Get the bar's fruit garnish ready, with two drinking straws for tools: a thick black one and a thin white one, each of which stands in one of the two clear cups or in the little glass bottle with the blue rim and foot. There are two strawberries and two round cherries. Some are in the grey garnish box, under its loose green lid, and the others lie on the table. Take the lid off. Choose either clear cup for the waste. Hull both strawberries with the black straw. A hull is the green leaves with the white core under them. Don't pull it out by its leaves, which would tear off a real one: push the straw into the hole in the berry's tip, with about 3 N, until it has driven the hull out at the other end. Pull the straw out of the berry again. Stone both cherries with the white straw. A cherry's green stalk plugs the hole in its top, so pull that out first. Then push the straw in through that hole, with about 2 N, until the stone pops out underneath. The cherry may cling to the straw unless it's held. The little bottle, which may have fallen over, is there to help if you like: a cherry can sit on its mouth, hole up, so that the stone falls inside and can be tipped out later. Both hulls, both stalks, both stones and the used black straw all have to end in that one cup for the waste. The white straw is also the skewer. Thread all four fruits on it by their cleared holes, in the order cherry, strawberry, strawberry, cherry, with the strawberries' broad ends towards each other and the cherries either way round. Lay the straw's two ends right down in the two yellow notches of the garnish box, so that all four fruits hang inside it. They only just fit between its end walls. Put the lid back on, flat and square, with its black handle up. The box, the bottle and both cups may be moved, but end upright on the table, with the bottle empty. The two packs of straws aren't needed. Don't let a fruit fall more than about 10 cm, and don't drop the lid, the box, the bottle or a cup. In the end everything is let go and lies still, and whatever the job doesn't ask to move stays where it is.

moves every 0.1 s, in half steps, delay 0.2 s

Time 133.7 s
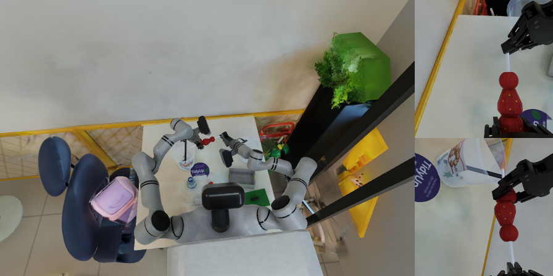C559 R516769418457556571470417547005e602726343 L489775408523593527532519407040e438709345

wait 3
L502500501500500500521
L502500501500500500521
L501500498500500500518
hold
hold
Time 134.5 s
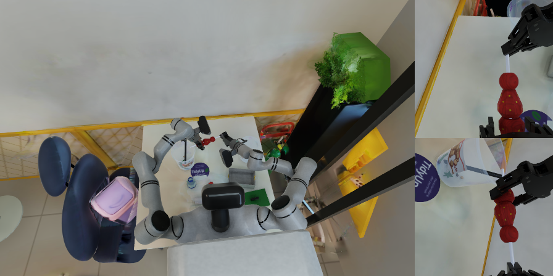C559 R516769418457556571470417547005e602726343 L489775408523593528532519407059e438709345

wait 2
L493482496
L489464491
L489446476506512499500
L490438460511526498500
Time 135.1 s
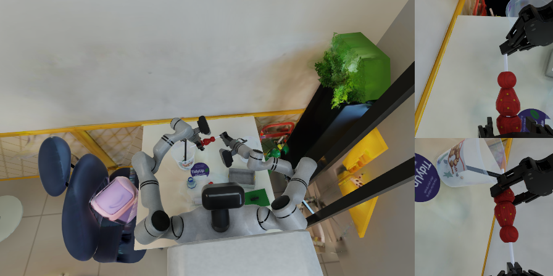C559 R516769418457556571470417547005e602726343 L488772407523593527532519407059e435708344

L498476430514542500488
L510516404517554504488
L518548392512552508493
L522558397510544511500
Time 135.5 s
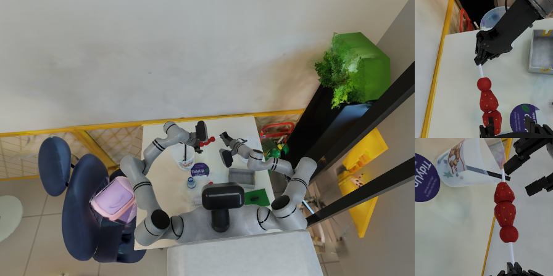C559 R516769418457556571470417547005e602726343 L490766392531591528502529404049e426709340

L527572403507544514500
L532580411505546518500
L530592424502546523500
L531598437501548524500
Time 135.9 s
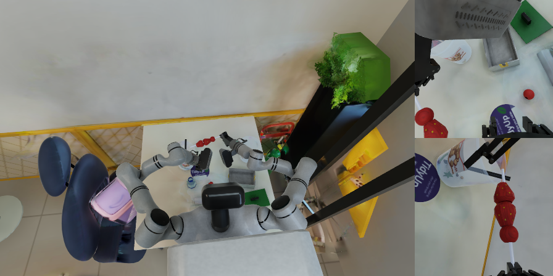C559 R516769418457556571470417547005e602726343 L494781371530593523467533412048e423718336

L529602459496550528500
L527604477491550532500
L522580495493534522500
L519556500494520513500
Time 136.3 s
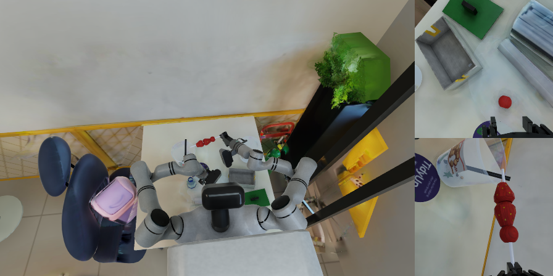C559 R516769418457556571470417547005e602726343 L498803362514598512431518430048e433723339

L508528503498508506500
L508506498e509512497
hold
hold
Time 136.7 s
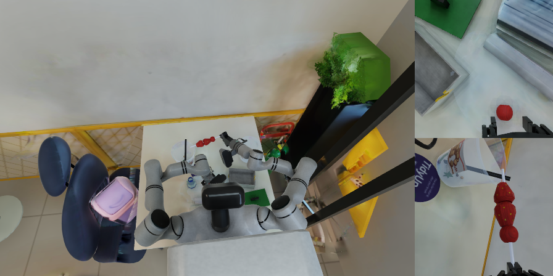C559 R516769418457556571470417547005e602726343 L500810363510599509424513436048e442726341

hold
hold
L502516501
L503530502500502500500
L503524499
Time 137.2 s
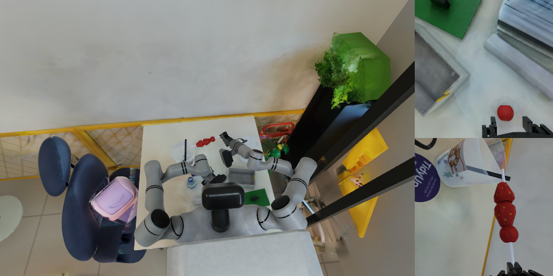C559 R516769418457556571470417547005e602726343 L501811363510599509424513436048e442727340

L503520499498502499500
L503520499
L501520498
L503516499500502500500
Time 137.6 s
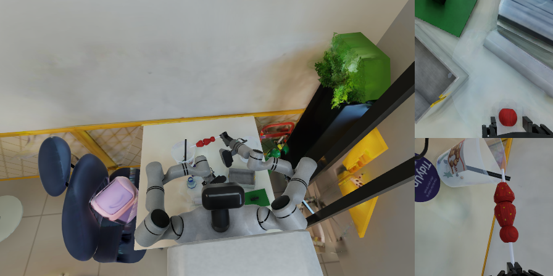C559 R516769418457556571470417547005e602726343 L501816363510599508424513437048e443729339

L502512501
L503512499
L503514499
L502514501500502500500
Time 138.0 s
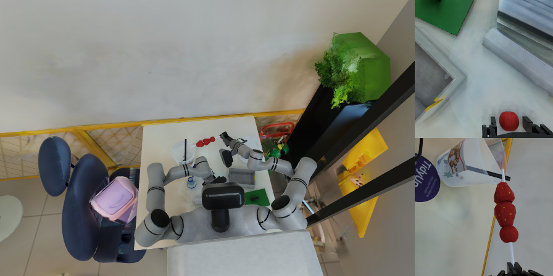C559 R516769418457556571470417547005e602726343 L501819363510599508423513437048e444730339

L502508501
hold
L500502500500500500460
L500502500500500500460
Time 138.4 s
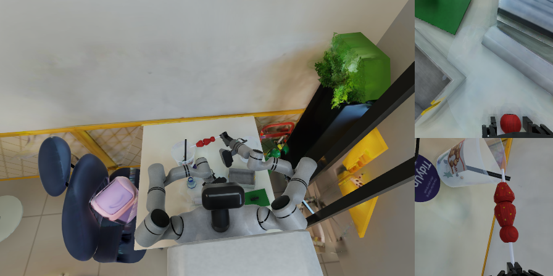C559 R516769418457556571470417547005e602726343 L502821363510599508423513438048e444731338

L500500500500500500464
L500500500500500500469
L500500500500500500469
L500500500500500500469
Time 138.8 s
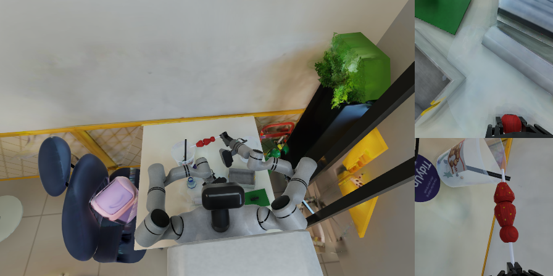C559 R516769418457556571470417547005e602726343 L502821363510599508423513438031e444731339

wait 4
L500482500
L500462500
L495428504505488492490
L488406504509478482490
L466398516509472479490
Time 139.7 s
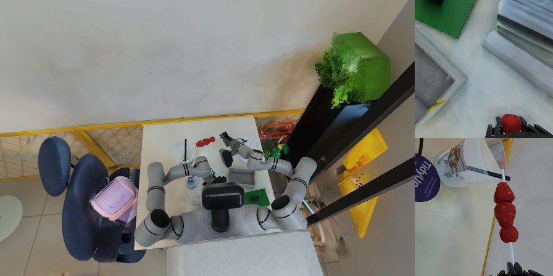C559 R516769418457556571470417547005e602726343 L502812362513599509425516435031e440728339

L449398524507466478490
L435402534507464478490
L427410539503464481490
L420420550500462481490
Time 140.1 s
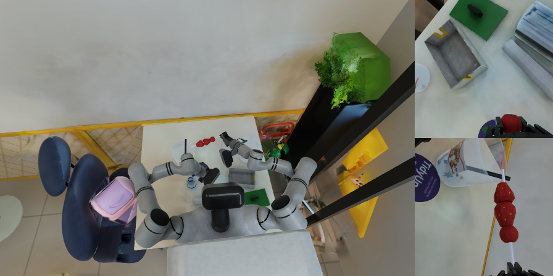C559 R516769418457556571470417547005e602726343 L495791366527594519446531422031e424722335

L417428558499462480490e437484454
L411446567494460480490e452492457
L412460569491458480490
L417480577490452479490
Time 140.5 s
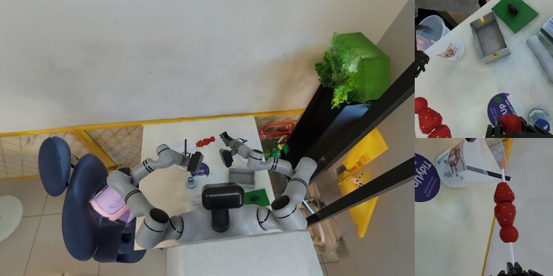C559 R516769418457556571470417547005e602726343 L479775379535590527474536410031e412718327

L423496586486450477490
L452524578481444478490
L483540570476438478490
L517528540487468487490
